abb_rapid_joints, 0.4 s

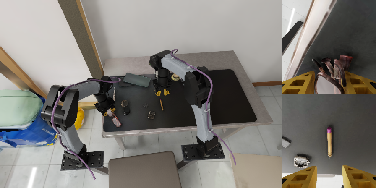R joints 26 127 108 -86 -6 21, 324 -135 83, -28 -1 -96, 7 -100 -1, 26. L joints -21 106 63 -52 8 -51, 261 185 18, -14 -9 -99, 50 -86 1, 28. Camera -150 9 861, 53 -2 -85, -7 -100 -2
T_ROB_R: MoveAbsJ [25.8,126.5,107.5,-85.6,-6.3,20.8], vmax, fine, tool0;
T_ROB_R: g_MoveTo 26.5;
T_ROB_L: MoveAbsJ [-20.7,106.2,62.7,-52.4,8.1,-50.5], vmax, fine, tool0;
T_ROB_L: g_MoveTo 27.8;

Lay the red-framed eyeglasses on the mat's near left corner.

T_ROB_R: MoveAbsJ [25.9,127.9,106.4,-82.9,-6.3,20.8], vmax, fine, tool0;
T_ROB_R: g_MoveTo 25.9;
T_ROB_L: MoveAbsJ [-20.5,106.2,62.8,-53.0,8.0,-50.2], vmax, fine, tool0;
T_ROB_L: g_MoveTo 56.4;
